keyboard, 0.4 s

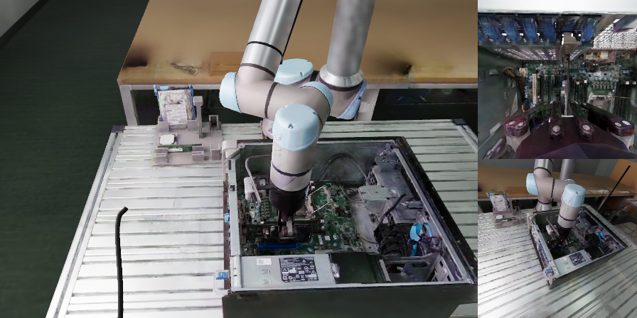R 100 684 529, 0 100 1, -6 -1 100, 16. Camera 764, 0 66 75, 100 0 0

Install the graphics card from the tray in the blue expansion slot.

> f4 s1 x16
